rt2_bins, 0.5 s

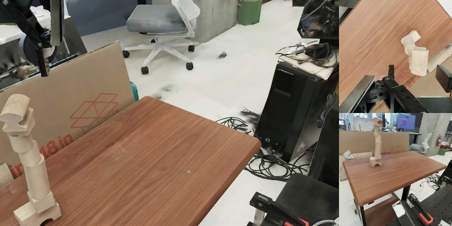R 598 156 290, 1 0 -100, 69 73 1, 64. Camera 210 335 481, 52 -65 -55, -78 -63 0

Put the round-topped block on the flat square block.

0 128 128 129 128 128 128 71
